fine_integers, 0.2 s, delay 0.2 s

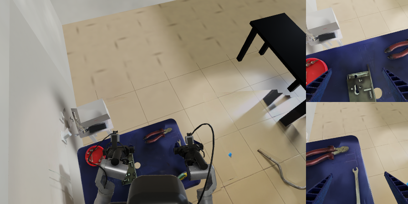R 434 -213 115, 78 13 -61, 14 -99 -2, 103. L 408 164 163, 66 2 -75, 5 -100 2, 103. Camera 50 -15 1295, 49 -1 -87, -3 -100 0
43445,-21322,11507,-27394,-1846,-13520,10340,40838,16414,16349,29350,809,11127,10340

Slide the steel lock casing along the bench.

43445,-21323,11507,-27394,-1846,-13520,10340,39362,13092,12033,30192,2161,9421,10340
